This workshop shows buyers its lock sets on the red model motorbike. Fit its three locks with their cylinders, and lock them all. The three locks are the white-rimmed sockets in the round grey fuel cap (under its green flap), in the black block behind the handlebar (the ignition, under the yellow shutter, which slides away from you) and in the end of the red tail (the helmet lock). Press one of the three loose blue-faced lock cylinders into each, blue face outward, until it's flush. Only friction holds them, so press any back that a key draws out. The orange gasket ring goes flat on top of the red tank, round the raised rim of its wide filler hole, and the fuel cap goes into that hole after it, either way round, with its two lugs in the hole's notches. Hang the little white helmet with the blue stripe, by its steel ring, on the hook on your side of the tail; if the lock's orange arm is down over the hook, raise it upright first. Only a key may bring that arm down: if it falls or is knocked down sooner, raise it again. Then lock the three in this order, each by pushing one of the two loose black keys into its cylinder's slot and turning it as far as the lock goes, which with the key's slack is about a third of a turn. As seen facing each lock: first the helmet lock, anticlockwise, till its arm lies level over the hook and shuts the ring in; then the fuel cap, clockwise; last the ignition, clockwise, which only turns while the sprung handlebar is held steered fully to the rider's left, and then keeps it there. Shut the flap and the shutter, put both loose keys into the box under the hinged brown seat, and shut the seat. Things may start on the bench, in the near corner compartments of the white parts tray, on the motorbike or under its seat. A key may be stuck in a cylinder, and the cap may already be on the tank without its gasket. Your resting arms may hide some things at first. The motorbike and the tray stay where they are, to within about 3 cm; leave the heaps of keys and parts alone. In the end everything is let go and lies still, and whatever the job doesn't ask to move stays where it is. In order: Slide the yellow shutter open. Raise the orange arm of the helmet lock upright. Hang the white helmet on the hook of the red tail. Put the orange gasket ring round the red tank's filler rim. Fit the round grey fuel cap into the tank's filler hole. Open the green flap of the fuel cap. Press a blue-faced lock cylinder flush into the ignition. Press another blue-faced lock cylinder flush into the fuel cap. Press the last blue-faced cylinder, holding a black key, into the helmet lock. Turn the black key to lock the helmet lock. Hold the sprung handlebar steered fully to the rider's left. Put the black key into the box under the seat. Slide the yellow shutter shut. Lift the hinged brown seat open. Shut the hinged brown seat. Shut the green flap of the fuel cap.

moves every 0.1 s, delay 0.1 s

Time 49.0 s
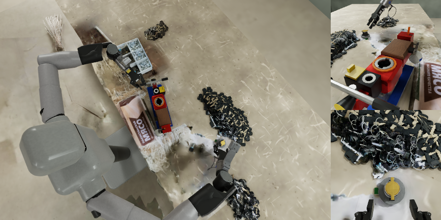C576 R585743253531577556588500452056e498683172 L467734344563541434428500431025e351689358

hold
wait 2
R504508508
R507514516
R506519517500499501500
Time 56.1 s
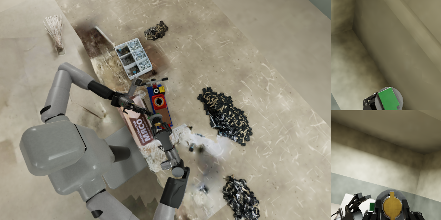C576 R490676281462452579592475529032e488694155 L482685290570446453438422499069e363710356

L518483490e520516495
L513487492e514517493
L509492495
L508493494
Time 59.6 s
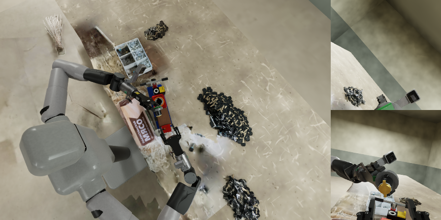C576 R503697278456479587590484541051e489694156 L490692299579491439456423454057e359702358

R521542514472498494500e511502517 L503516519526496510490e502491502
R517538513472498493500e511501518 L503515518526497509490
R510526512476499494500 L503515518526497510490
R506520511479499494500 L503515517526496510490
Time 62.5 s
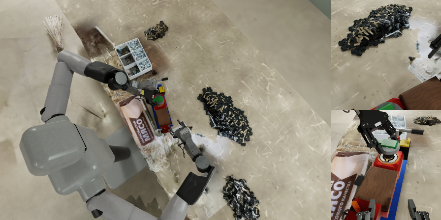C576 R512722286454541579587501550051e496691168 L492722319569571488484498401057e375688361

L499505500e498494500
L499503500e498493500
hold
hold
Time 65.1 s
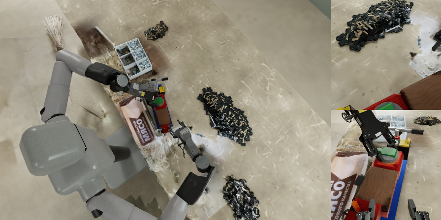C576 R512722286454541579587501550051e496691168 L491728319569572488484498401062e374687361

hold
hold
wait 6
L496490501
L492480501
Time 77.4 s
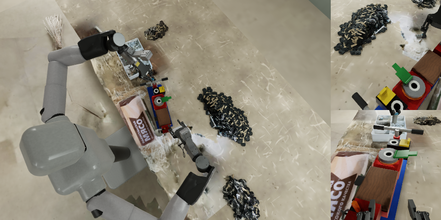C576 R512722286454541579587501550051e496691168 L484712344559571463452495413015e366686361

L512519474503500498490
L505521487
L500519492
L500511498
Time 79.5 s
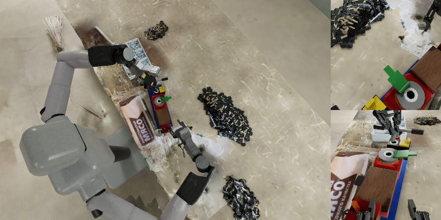C576 R512722286454541579587501550051e496691168 L488721335550581469453495412015e375687361

L503501500e501488500
L500504501e497490500
L499503503
L501503501
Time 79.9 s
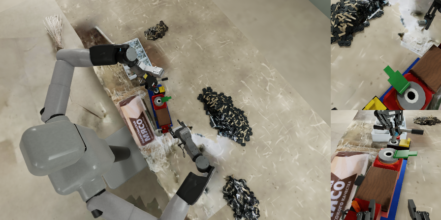C576 R512722286454541579587501550051e496691168 L489722335548582469452495412015e378683361

L502503499
L502503499500500499490
L502503499e497492500
L500501500499500495490e487495501
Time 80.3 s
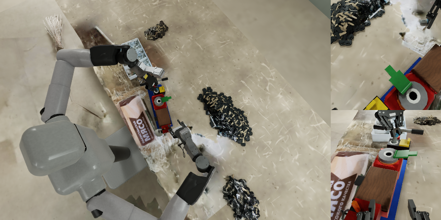C576 R512722286454541579587501550051e496691168 L489723335549582470453495412015e377684361

L498501500499500491490
L497501500498500489490
L497501501497500489490
L497503501498500493490
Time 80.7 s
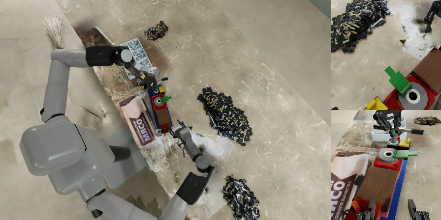C576 R512722286454541579587501550051e496691168 L488723336559574467453499412015e370684361

L497504500499500497490
L498502500
hold
hold
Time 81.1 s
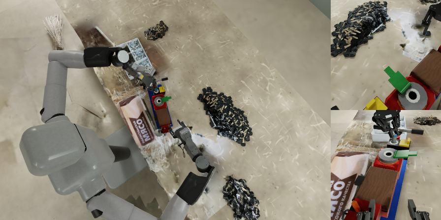C576 R512722286454541579587501550051e496691168 L488724336562571466453500412015e366686361

hold
L499502500
L500504500
L500504500500500500514
L499503500500500500510
L500501500500500500508
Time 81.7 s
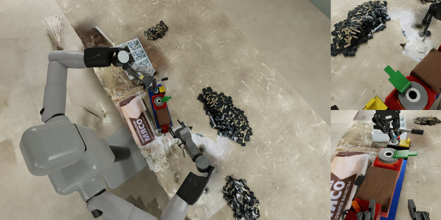C576 R512722286454541579587501550051e496691168 L488724336562570466453500412020e366687361

hold
hold
hold
L501494499
L501489500
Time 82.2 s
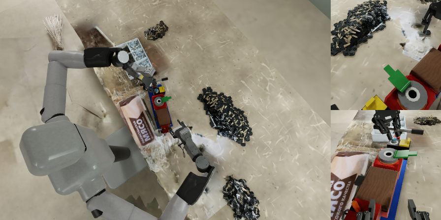C576 R512722286454541579587501550051e496691168 L487725336562571466453499412024e366687361

L503490500
L505492499
L504496498500500500475
L502497500500500500475
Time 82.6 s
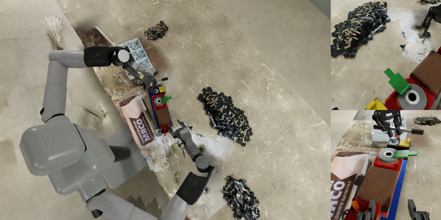C576 R512722286454541579587501550051e496691168 L488722335562571466453499412018e367686361

L501498501500500500487
hold
hold
hold
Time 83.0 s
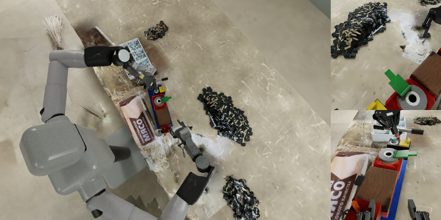C576 R512722286454541579587501550051e496691168 L489722335562571466453499412000e367686361

L500504500
L500509500
L500512500
L499512500
L499511500
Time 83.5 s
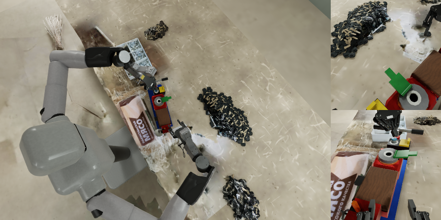C576 R512722286454541579587501550051e496691168 L489724335562571466452500412000e367687361

L499510500
L499511500
L498514500
L498515500
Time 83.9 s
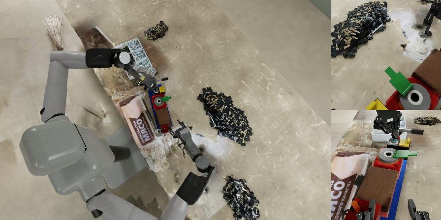C576 R512722286454541579587501550051e496691168 L490726335563570466452500412000e367687361

L497515500
L498510500
L498509500
L498500500
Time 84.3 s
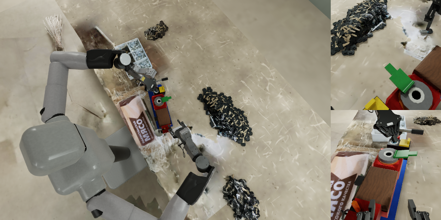C576 R512722286454541579587501550051e496691168 L489729335563570466452500412000e366688361

L498494500
L498493500
L497490501
L494488503
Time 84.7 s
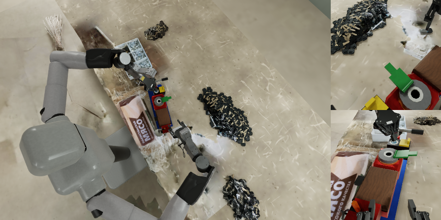C576 R512722286454541579587501550051e496691168 L488728336562571466453499412000e366687361

L493486504
L494487503
L494487503
L493487504
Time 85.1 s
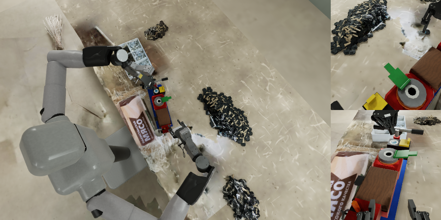C576 R512722286454541579587501550051e496691168 L486723337562571466453499412000e364686361

L494489504
L497494502
L500498500
hold
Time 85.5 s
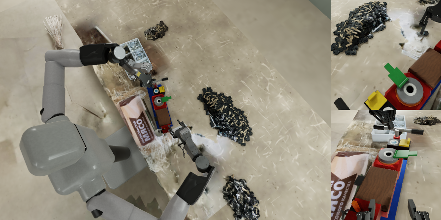C576 R512722286454541579587501550051e496691168 L484720338562571466453499412000e362685361

hold
L498495510500498500526
L495491520499495501526
L488487539498491503520
L482485550497488505500
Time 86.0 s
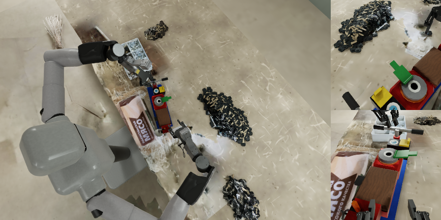C576 R512722286454541579587501550051e496691168 L482717345562572468458496409024e360684361

L472490558498486505500
L465495559498486506500
L458503557499485507500
L456505554499486506500
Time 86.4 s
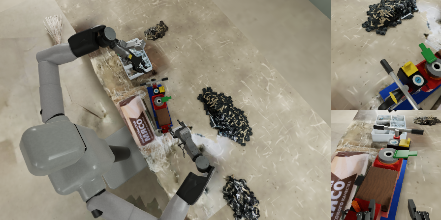C576 R512722286454541579587501550051e496691168 L470715366561576477475492404025e354682359

L453511550499487507500
L451513550500486507500
L450516546501486508500
L449518545501487508500
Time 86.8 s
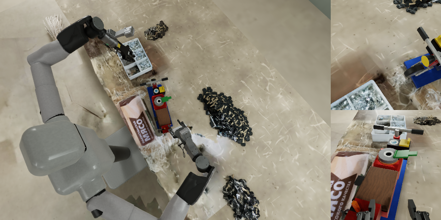C576 R512722286454541579587501550051e496691168 L451720386555583489494490401025e345682357

L450520543501487508500
L449522543501486508500
L451523539501487509500
L452524538501487509500
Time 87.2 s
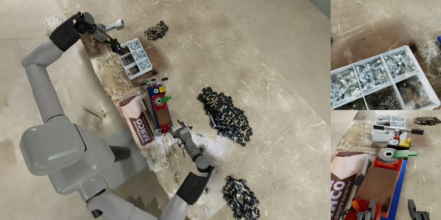C576 R512722286454541579587501550051e496691168 L428730407544590502517494402025e338683354

L460521531501489508500
L465519526501490507500
L477514517501493505500
L483511512501495504500
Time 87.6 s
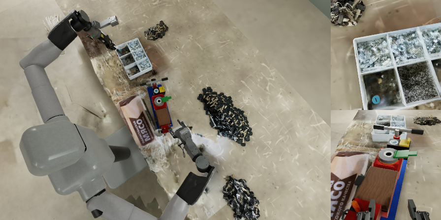C576 R512722286454541579587501550051e496691168 L416736417536593509529498404025e337683353

L491506506500498502500
L496503502
hold
hold
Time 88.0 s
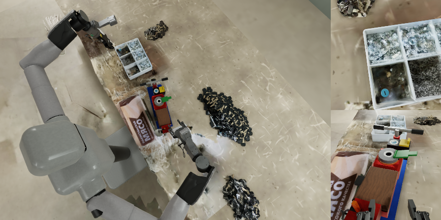C576 R512722286454541579587501550051e496691168 L413738419533594510532499405025e337683353

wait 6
L505508503
L511515506
L515522509
L517525510
L512524507
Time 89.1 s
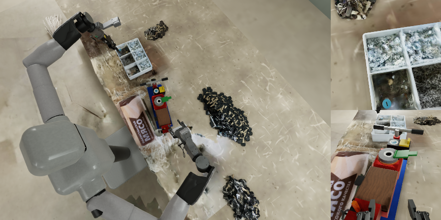C576 R512722286454541579587501550051e496691168 L418744422533594510532499405025e340684355

L507520503
L503516502
L502514501
L500508501500500501474
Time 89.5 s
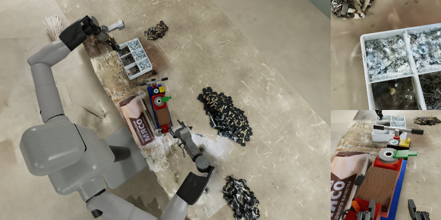C576 R512722286454541579587501550051e496691168 L421752423533594510532499405025e344685357

L500503500500500501474
L500500500500500500486
L500500500500500500486
L500500500500500500486
L500493500
L500485500
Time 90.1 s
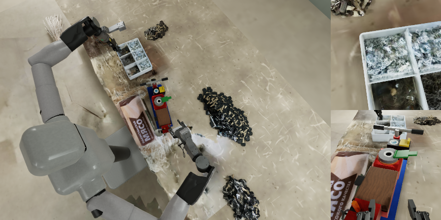C576 R512722286454541579587501550051e496691168 L421753423532594510532499405014e345685357

L501477501
L502473501
L502477501
L502483501
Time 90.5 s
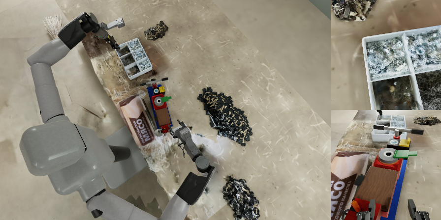C576 R512722286454541579587501550051e496691168 L421745423532594510532499405014e345684357

L501491501
L501496501
hold
hold
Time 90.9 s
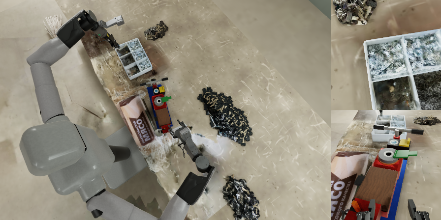C576 R512722286454541579587501550051e496691167 L421742423532594510532499405014e345683357

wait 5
R496493498500503500500 L507494494499502500490
R492486497500506500500 L513489488498504500490
R487483493501509500500 L523481479498507500490
R484484492501511500500 L528476473497510500490
R482494490500511500500 L531474470498511499490
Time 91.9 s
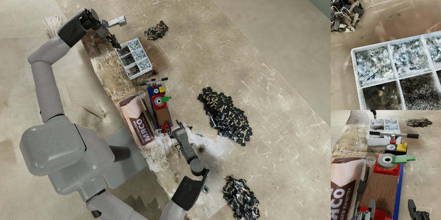C576 R508717285463541583591502540051e492690161 L427737417532595504525496403014e347681358

R483503490500511500500 L528476471498511499490
R486510492499509500500 L530475464498513500490
R489512493499506500500 L533473459499515500490
R494508496 L536473453499517499490
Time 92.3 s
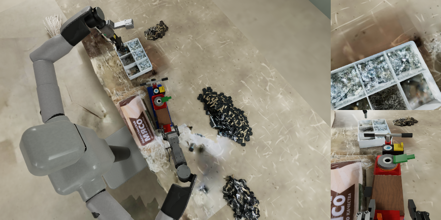C576 R503718283475541588596501527051e486688151 L439727403533594495508492401014e353676359

R497504498 L535473451500518500490
L534476449500520500490
L534478448501520500490
L533483448501520500490
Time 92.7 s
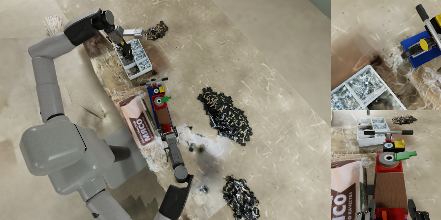C576 R502719282476541588597501525051e485688150 L453717382531594485481490402014e360666358

L534486445501521499490
L534490445502522499490
L535493442501522499490
L535498442501522499490
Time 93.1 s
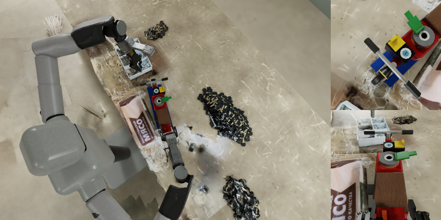C576 R502719282477541588597501525051e484688150 L467711360527594478453493412014e371659356

L535501442501523499490
L535505443502523499490e540487488
L534507445502522499490e541488485
L529509455502519499490
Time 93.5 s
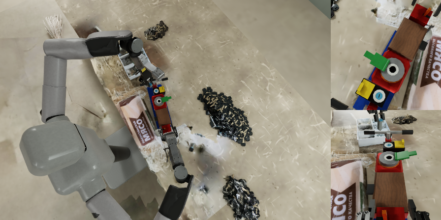C576 R502719282477541588597501525051e484688150 L481711336520594472427495432014e386655353

L526509460501516499490
L519512470501511499490
L514513477501508499490
L507516489500505500490e510496493
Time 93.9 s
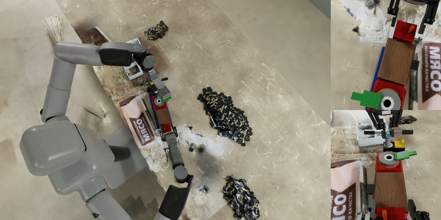C576 R502719282477541588597501525052e484688150 L490715322516594470414498448014e398654348

L503517495e504495495
L500510503
L499503500
hold
